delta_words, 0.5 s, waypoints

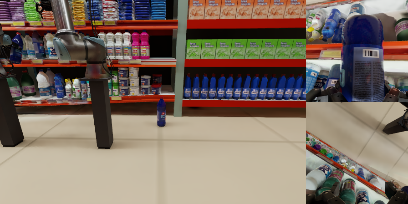R -844 -266 1390, -7 99 12, -86 0 -52, 88. L -1238 -35 1476, 22 54 81, -97 8 22, 77. Camera 644, 0 30 95, 100 0 0

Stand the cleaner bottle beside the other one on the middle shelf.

R right 0 L right 3 up 13 away 50 tipnear 7 close 40
